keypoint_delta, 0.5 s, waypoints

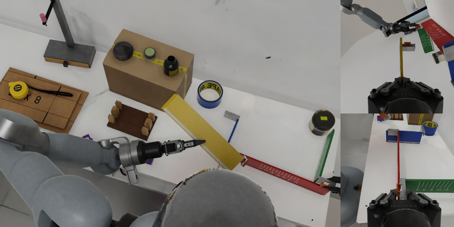R 473 1215 365, -63 71 32, 39 -6 92, 21. L 94 1112 459, 97 -20 9, 15 89 42, 6. Camera 1300, 0 90 44, 100 0 0

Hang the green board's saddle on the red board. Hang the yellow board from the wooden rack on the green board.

R500500501507499521491502482 L508506503497481494497494496
